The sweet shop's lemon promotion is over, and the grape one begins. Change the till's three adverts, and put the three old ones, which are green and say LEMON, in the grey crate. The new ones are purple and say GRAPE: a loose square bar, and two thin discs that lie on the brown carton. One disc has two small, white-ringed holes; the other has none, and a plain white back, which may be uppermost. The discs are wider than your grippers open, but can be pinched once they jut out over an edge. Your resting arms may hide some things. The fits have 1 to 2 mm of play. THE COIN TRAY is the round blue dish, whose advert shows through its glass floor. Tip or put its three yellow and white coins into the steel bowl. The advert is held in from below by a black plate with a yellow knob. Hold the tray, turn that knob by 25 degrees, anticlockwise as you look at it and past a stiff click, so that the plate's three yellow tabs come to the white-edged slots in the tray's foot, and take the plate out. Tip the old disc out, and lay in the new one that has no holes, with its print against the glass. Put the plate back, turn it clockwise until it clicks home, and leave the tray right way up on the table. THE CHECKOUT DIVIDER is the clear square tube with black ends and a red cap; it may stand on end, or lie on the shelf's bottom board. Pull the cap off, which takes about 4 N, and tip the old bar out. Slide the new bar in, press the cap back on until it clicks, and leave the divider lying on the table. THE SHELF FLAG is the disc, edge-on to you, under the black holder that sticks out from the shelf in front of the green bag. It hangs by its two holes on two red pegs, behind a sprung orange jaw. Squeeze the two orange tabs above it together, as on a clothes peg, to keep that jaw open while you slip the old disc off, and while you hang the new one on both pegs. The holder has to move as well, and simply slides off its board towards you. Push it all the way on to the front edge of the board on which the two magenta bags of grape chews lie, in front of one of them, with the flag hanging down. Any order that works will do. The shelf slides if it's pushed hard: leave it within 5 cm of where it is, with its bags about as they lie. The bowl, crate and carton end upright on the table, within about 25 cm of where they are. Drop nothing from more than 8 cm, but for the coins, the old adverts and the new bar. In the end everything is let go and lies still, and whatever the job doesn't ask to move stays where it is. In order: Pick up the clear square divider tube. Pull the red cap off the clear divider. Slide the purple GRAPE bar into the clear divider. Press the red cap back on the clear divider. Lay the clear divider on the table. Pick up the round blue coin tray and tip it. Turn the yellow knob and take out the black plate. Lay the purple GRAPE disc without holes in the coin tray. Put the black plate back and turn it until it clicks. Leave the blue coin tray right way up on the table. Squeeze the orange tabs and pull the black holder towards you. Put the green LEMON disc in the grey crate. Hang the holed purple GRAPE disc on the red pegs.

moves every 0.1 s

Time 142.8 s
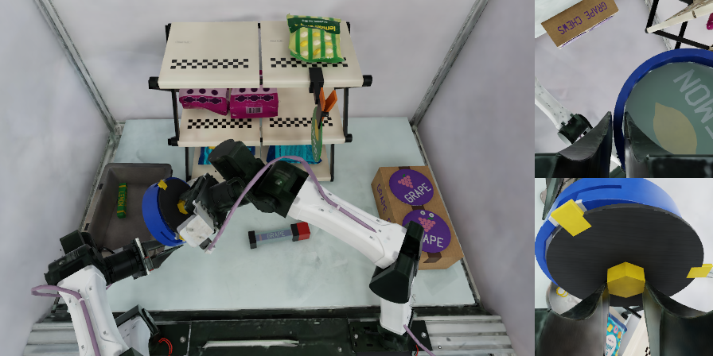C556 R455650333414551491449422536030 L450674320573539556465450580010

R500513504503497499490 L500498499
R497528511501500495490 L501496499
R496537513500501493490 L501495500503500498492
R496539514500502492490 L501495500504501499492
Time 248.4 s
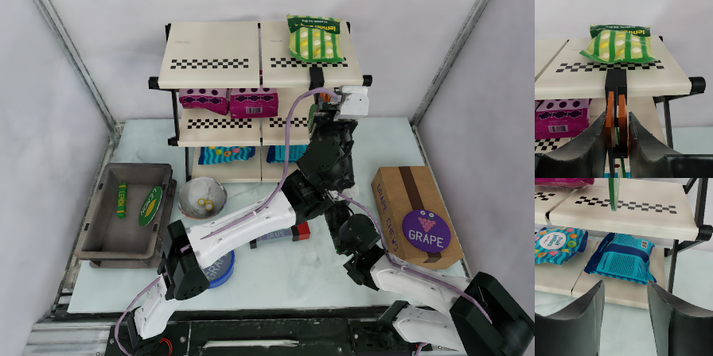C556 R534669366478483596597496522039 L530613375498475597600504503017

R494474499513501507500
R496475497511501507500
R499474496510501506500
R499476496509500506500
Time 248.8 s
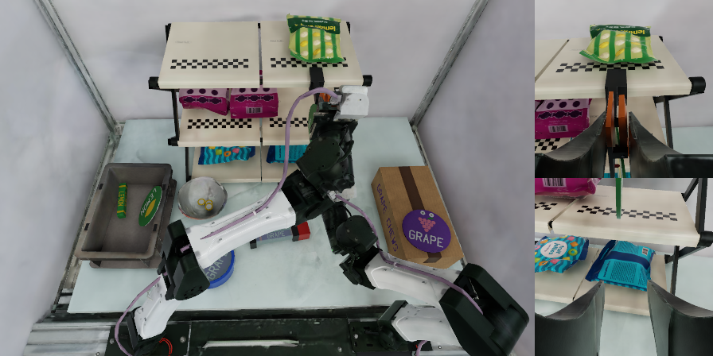C556 R533668366479479596598497521039 L530613375498475597600504503017

R499479496508500505500
R499480496507500505500
R499483497506500504500
R499487497505500503500
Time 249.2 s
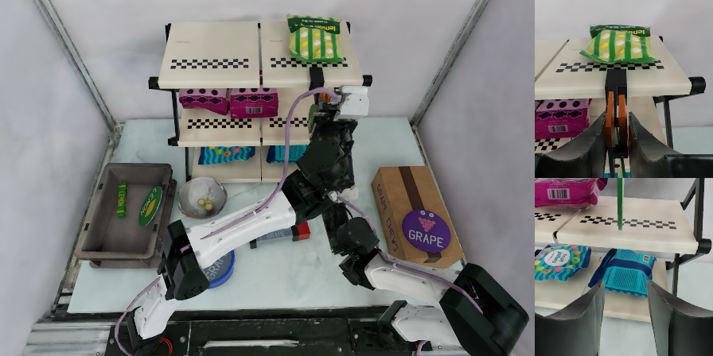C556 R532664366479475595598498521039 L530613375498475597600504503017

R500490499504500502500
R500494499
R500498500
hold
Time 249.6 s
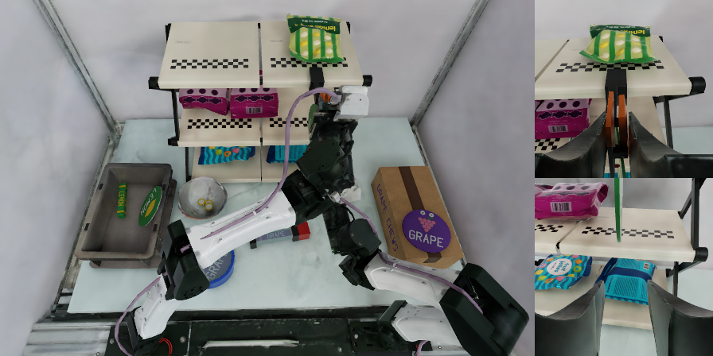C556 R533662365480471594598500521039 L530613375498475597600504503017

R499502501
R499503501
R499503501
R499502501
hold
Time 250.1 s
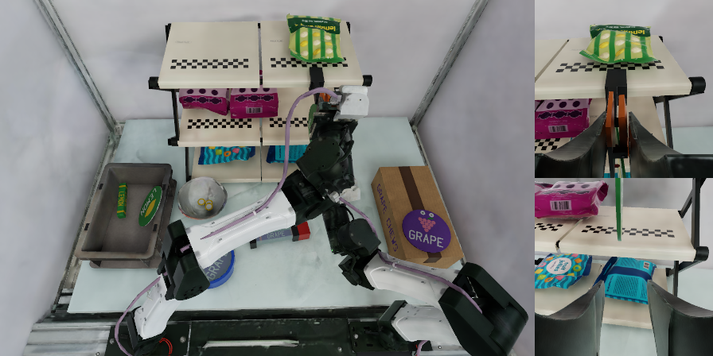C556 R532662365480472594598500521039 L530613375498475597600504503017

hold
hold
R500500502499500500486
R499499503500500500486
R498495509501501501490
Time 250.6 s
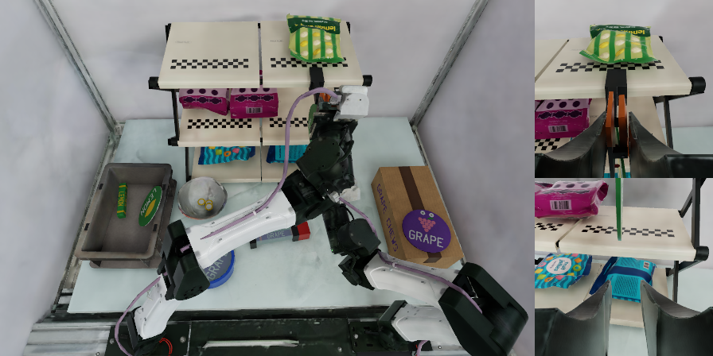C556 R532663366480472594598499521026 L530613375498475597600504503017

R497492515
R497485519504501503500
R497479520506501504500
R497478520507501505500
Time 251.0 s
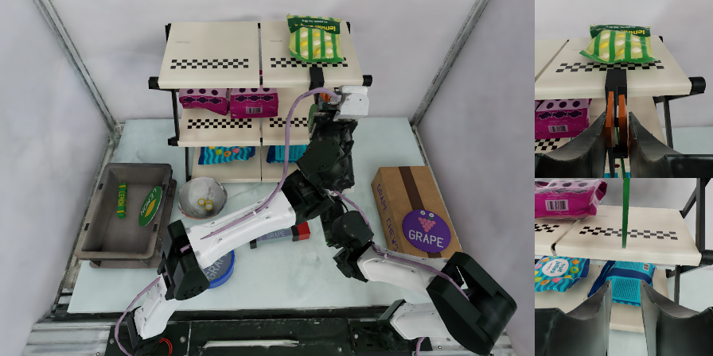C556 R531663370481473594598499519026 L530613375498475597600504503017

R496477518507500505500
R497477514507500505500
R499478511507500504500
R499479509506500504500
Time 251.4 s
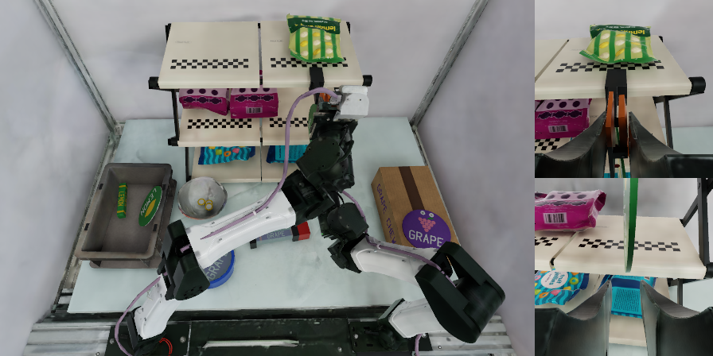C556 R529660375483470594598500518026 L530613375498475597600504503017

R499481509506499504500
R499482510506499503500
R500484508505499503500
R499485507505499503500
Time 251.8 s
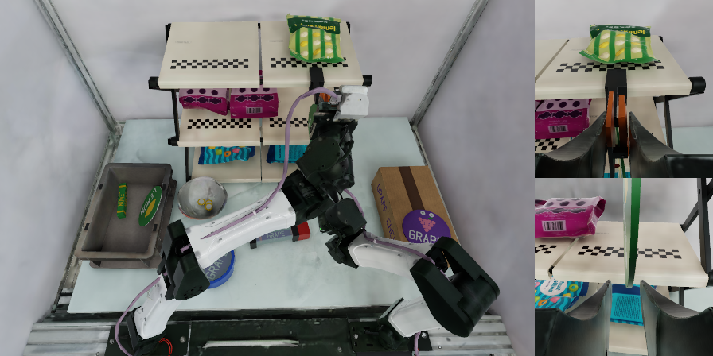C556 R529659377484468593599501517026 L530613375498475597600504503017

R499484506505499503500
R499485505505499503500
R500486503504499503500
R501487502504499502500
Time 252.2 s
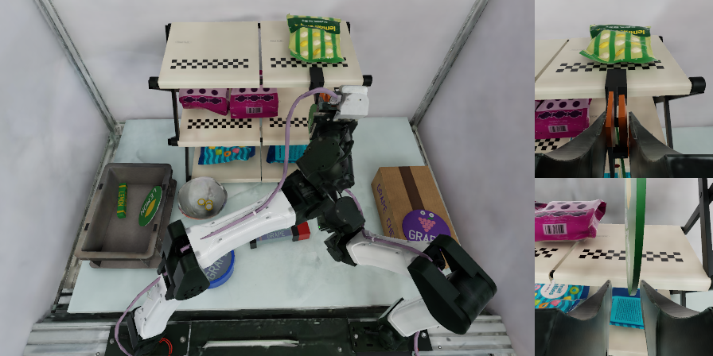C556 R528658378484467593599501517026 L530613375498475597600504503017

R501487502504499502500
R501487501504499502500
R501487501504499502500
R501488501503500502500
R501491500503500502500
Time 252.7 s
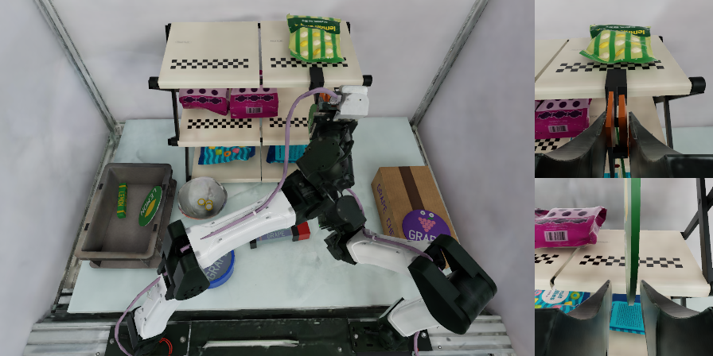C556 R528655379484465592598502518026 L530613375498475597600504503017

R500495500
hold
hold
R500502500
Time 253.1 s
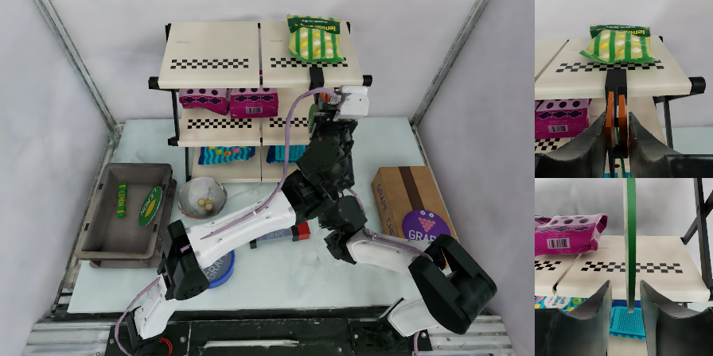C556 R528654378485463591598503518026 L530613375498475597600504503017

R500503501
R500503501
R500503501
R500503500
hold
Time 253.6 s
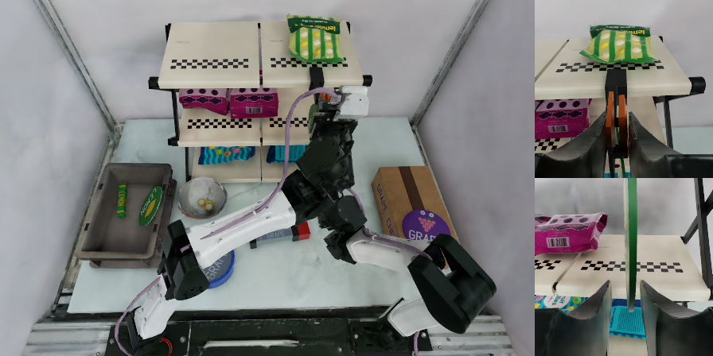C556 R528654379485463592598503518026 L530613375498475597600504503017

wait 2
R502501500
R504501500
R504502500
R502502500
hold
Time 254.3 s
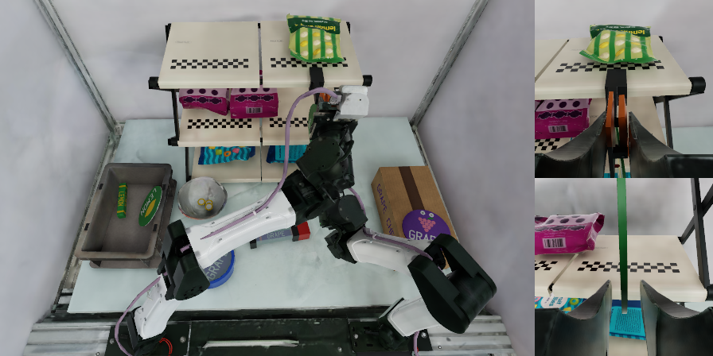C556 R529654379486463592599503517026 L530613375498475597600504503017

R500502499
R500502499499499500473
R500502499499499500473
R500502499499499500484
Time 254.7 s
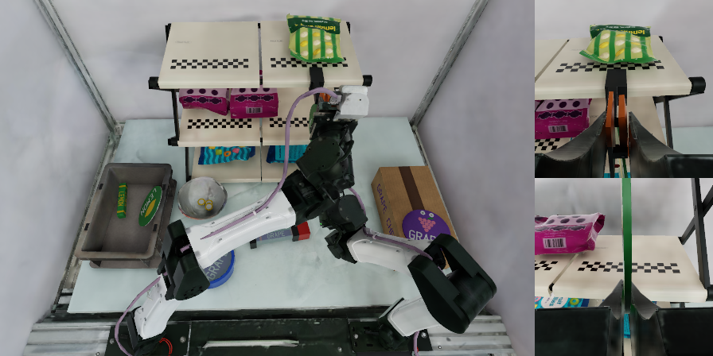C556 R529654379485463592598503517002 L530613375498475597600504503017

R500502498
R500502498
R500502499
R501502499
R501501498
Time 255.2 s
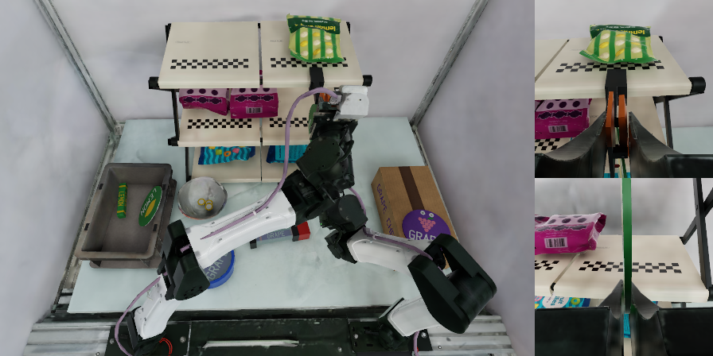C556 R529654379485463592598503518002 L530613375498475597600504503017

R501502499
hold
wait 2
R501501500
R503501500
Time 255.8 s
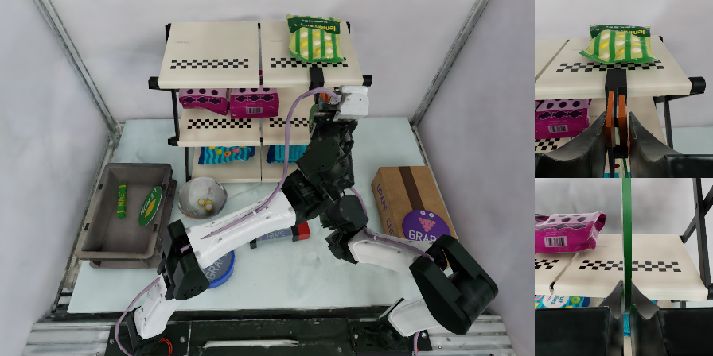C556 R529655379485464592598503518003 L530613375498475597600504503017

R503507500
R502512500
R501515499500500500497
R500516498
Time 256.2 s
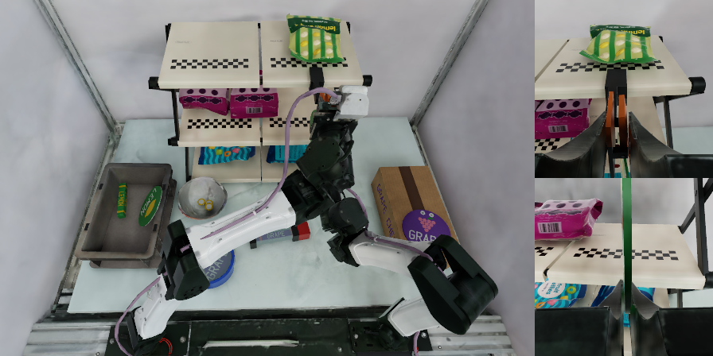C556 R530660378484467593598501517003 L530613375498475597600504503017

R499511500
R499510498499500502497
R499506496497500502497
R500505495496500502497
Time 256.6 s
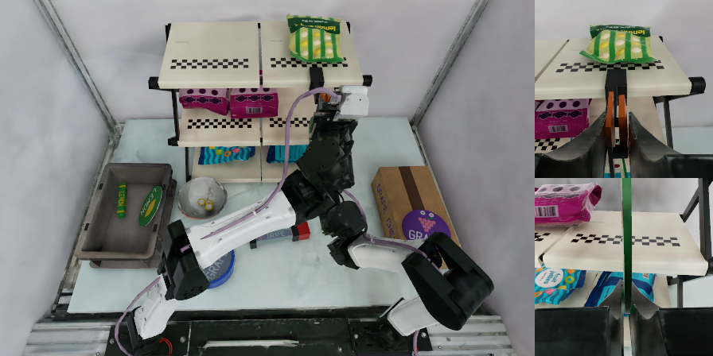C556 R530664378483470594598501518002 L530613375498475597600504503017

R501505495495500502497
R501504495495501502497
R501505495495501501497
R500507495495501501497
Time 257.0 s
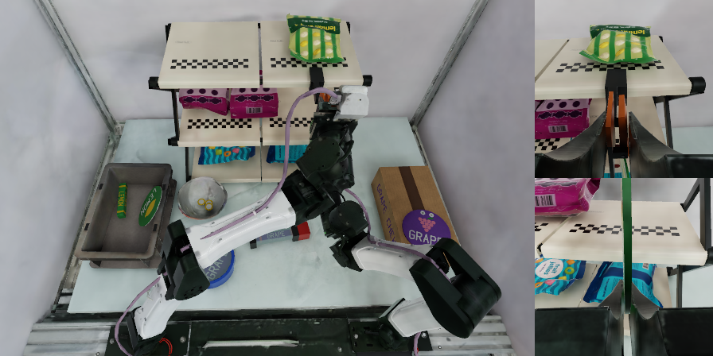C556 R531667377483475595598501518002 L530613375498475597600504503017

R499507495495501501497
R498503496497500501497
R498500497
R498497498
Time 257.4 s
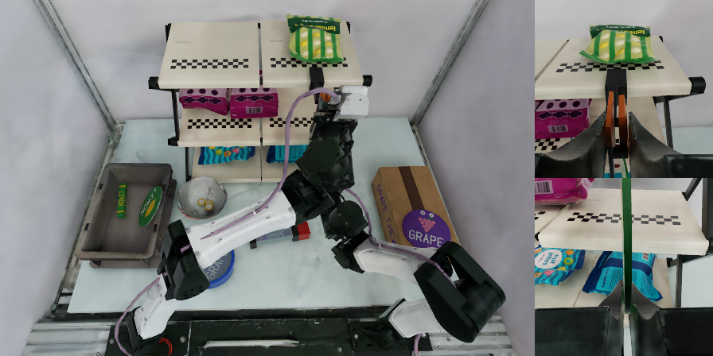C556 R532669376482480596598501518002 L530613375498475597600504503017

R498496498
R498495498
R498494498502501502497
R499494498502501502497
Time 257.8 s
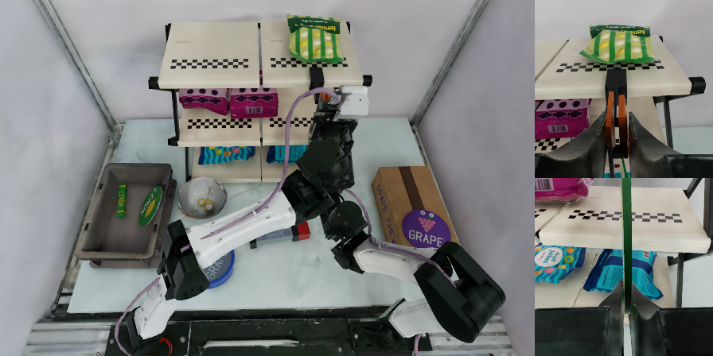C556 R531670376482480596598501519003 L530613375498475597600504503017

R500494499502501502497
R501494500502501502497
R501494500
R501494500
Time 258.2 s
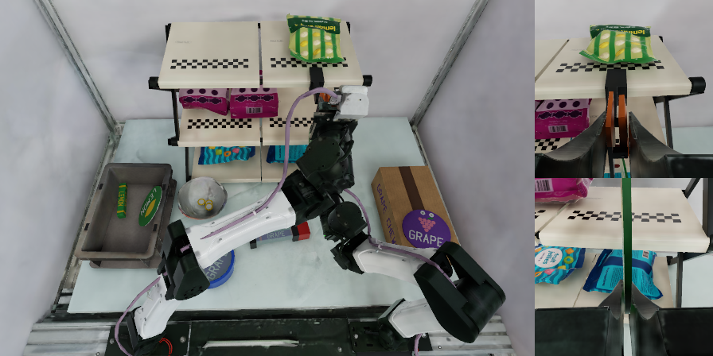C556 R531669376483480597598501518002 L530613375498475597600504503017

R500495500
R499496500
R499497500
hold
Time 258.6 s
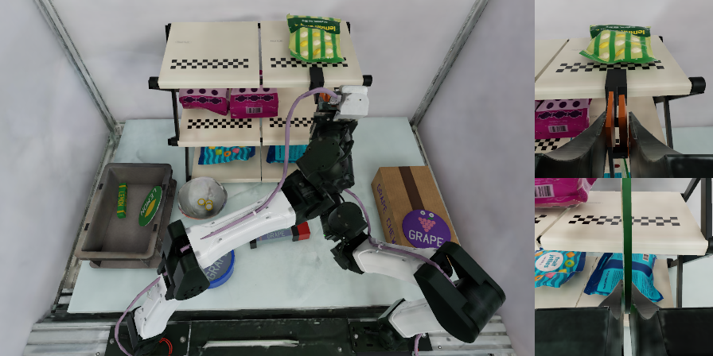C556 R531668376483479596598502517002 L530613375498475597600504503017

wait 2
L500498501498500500490
L500496502496500500490
L500493503494500500490
L500492503494500499490
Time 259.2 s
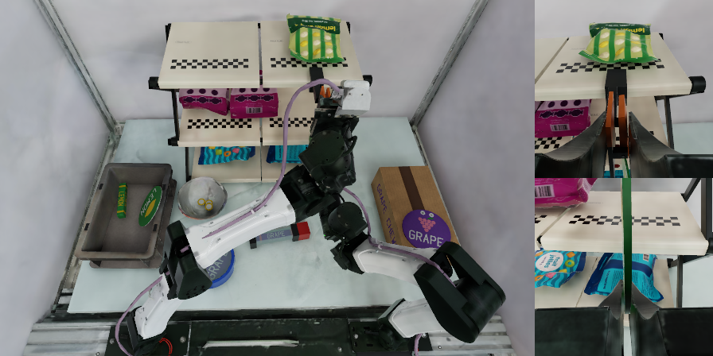C556 R531668376483479596598502518002 L530611375498479598600505503017

L499494503496500498490
L499497502
L499497500
L499498500
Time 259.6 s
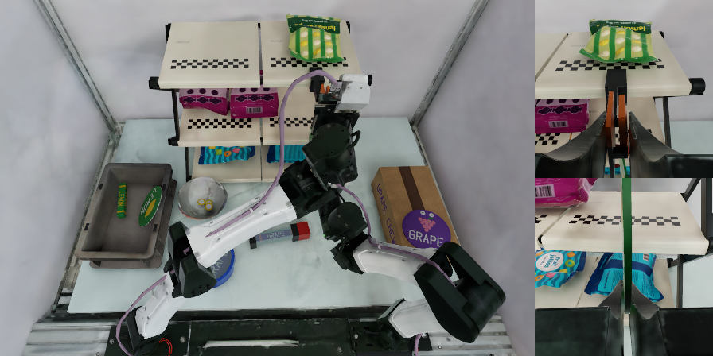C556 R531668376483479596598502518002 L530611376498481598600503503017

L499498501
L499498501
L499498500
L500498500
L500498500
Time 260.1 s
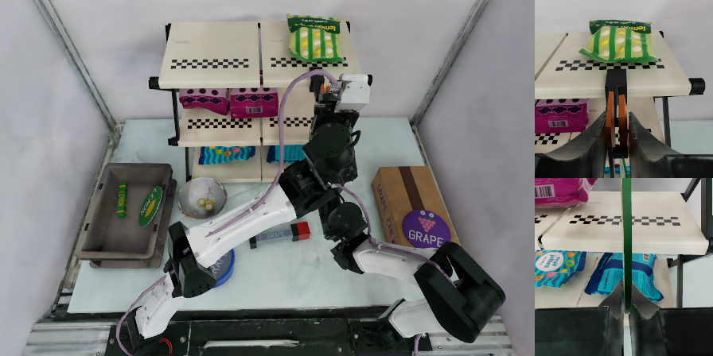C556 R531668376483479596598502518002 L530611376498482598600502503017

L500498500
hold
hold
hold
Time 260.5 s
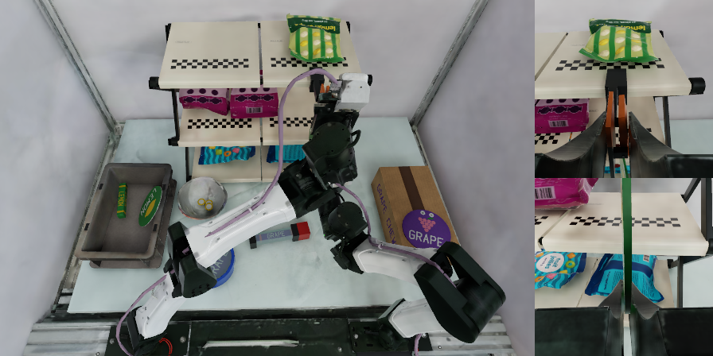C556 R531668376483478596598503518003 L530611376498482598600503503017

hold
L500499497
L500499494
L500500493
L500501490
L500501487
L499501486
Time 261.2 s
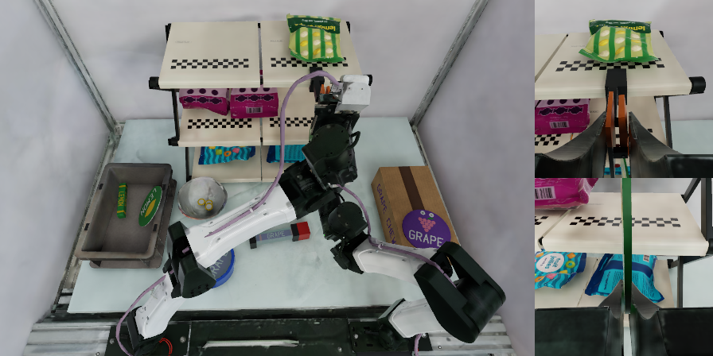C556 R531668376483478596598503518002 L530611376498481598600504503017

L499501486
L499500487
L499500487
L499500487
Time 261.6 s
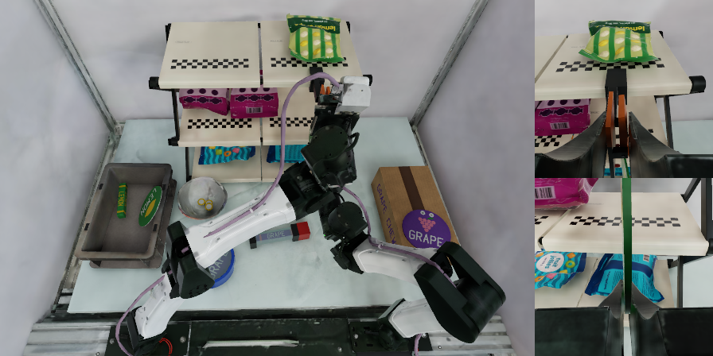C556 R531668376483478596598503518002 L530611375499480598600505502017

L499500487
L499499487
L499498489
L499497491
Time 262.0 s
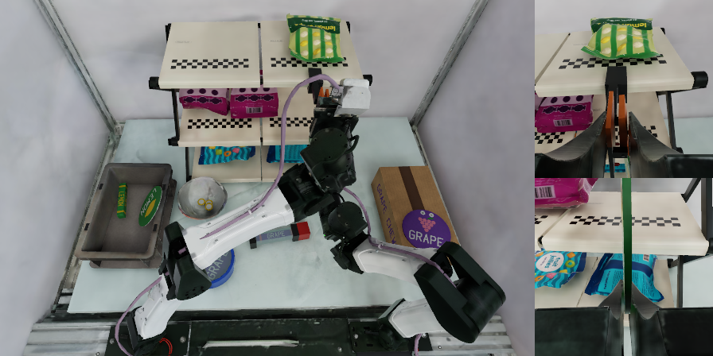C556 R531668376483479596598502518002 L529612374498481598600506503017

L500497494
L501497497
L501497499
L502497500
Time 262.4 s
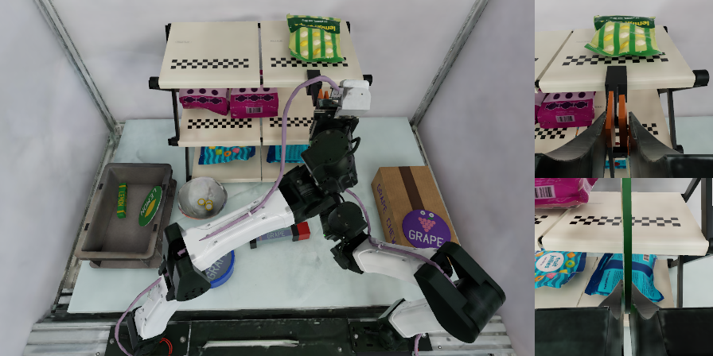C556 R531668376483479596598502518002 L529612373497482598600505504017

L502497500
L502498500
L502497500
L502498500
L501498500
L501497500
L501498500
L501498500
L501498494
L501498487
L501498479
L501497472
L501497469
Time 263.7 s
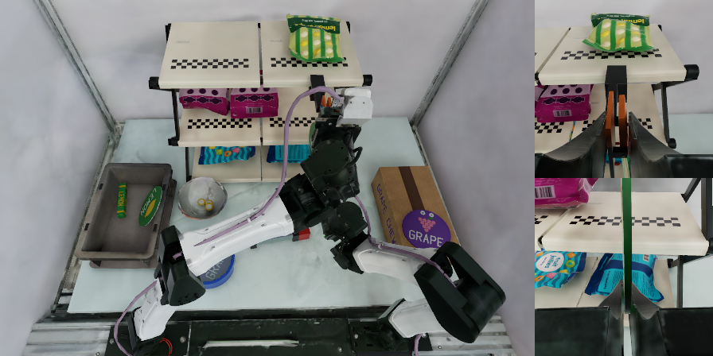C556 R531668376483479596598502518002 L530612367499482598600503502017

L498497470
L483492479502504501490
L469487487503509501490
L467485493503510501490
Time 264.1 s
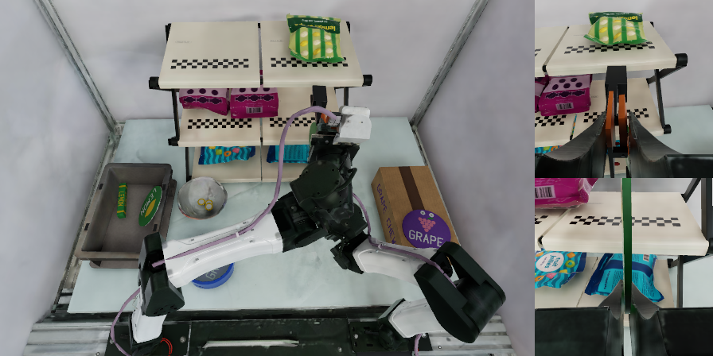C556 R531668376483479596598502518002 L526610358504481598600504496017

L464474497505514496490
L468476500506517496490
L481493503505517501490
R485502497497497503497 L486498507504518502490
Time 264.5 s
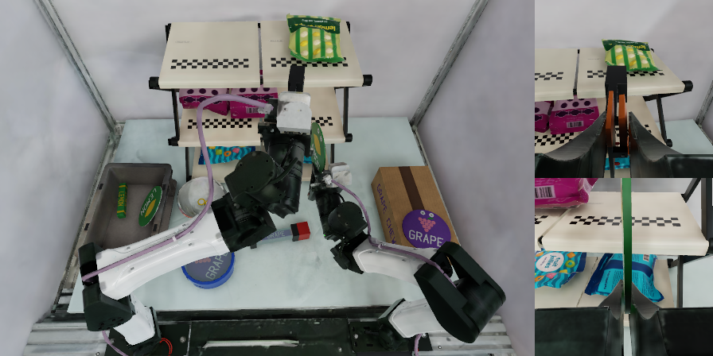C556 R531668376483479596598503518002 L510598355514473595599494484017

R471503494493495506497 L490499510504519502490
R461504492491493508497 L490502512503519502490
R458508491489493508497 L486501513503520500490
R460514492487494508497 L485498512503521499490
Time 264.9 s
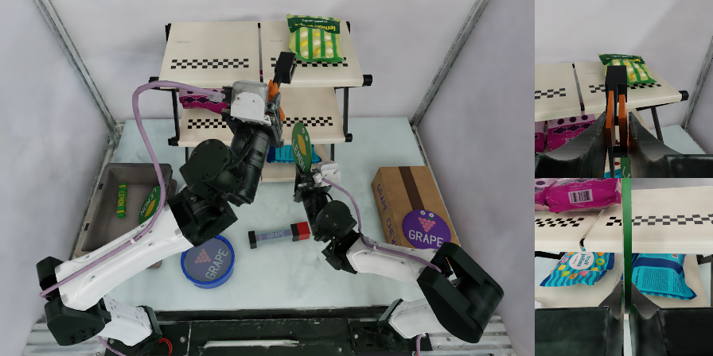C556 R519665372476482595596512526003 L500593357526467591595492470017

R461518493486495507497 L486499511502521498490
R459522493485495506497 L487501512501521498490
R458527493483495505497 L489503512501522498490
R460529493483495505497 L491506514500522498490
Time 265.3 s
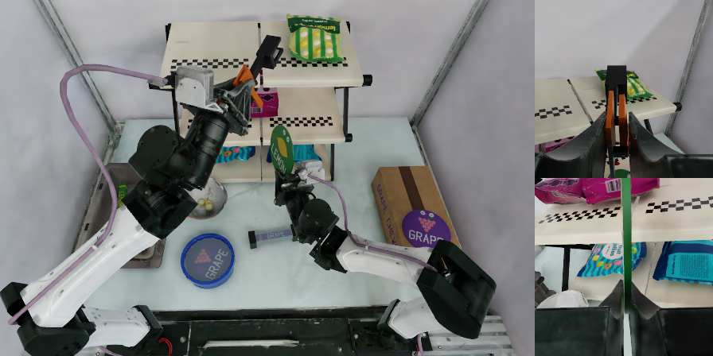C556 R507665369471488595592523531003 L490588359535461585590488457017

R459528493483495505497 L491507513499522498490
R459528492483495505497 L491506511499523498490
R459527492483495505497 L491506508499523498490
R458528491483495505497 L489505506499523498490
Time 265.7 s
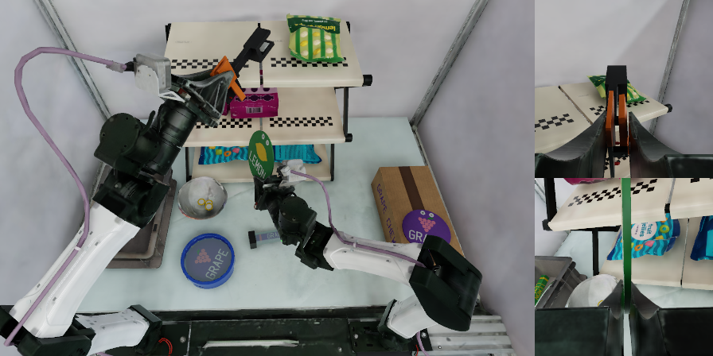C556 R492667364463499593587536535003 L480586362548457576580485441017

R458528491483495505497 L488503504499524498490
R459528492484496504497 L487501503500523498490
R458528492483496505497 L484499501500523499490
R457528492483496505497 L482500500500523500490
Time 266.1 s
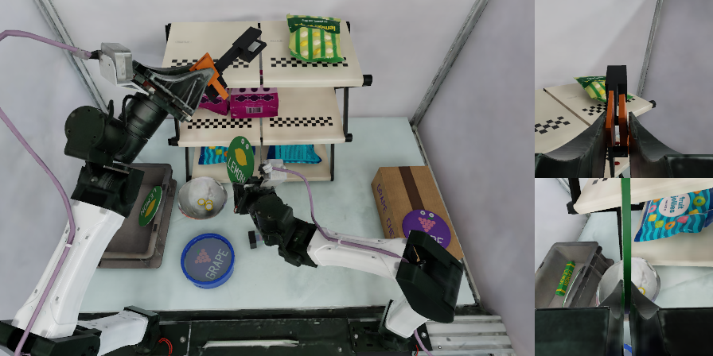C556 R480669361458507590582546535002 L473585362559455567569484429017

R459528492484495505497 L481501500500522501490
R458529491483495505497 L478502502500522502490
R456530491483494505497 L476503502500522503490
R456529491483494505497 L474503502500521504490
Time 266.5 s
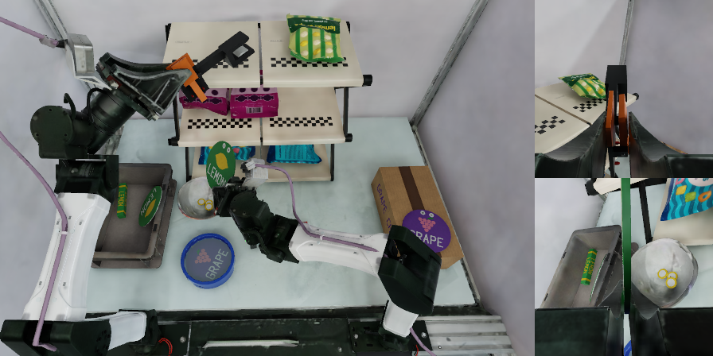C556 R465671358452516586575559531003 L463584360572456553553486416017

R454529490484493506497 L470502499500519507490
R454531490483492506497 L467499494502517509490
R455530491484492506497 L465498492502515510490
R454530491484492506497 L476500494501511507490
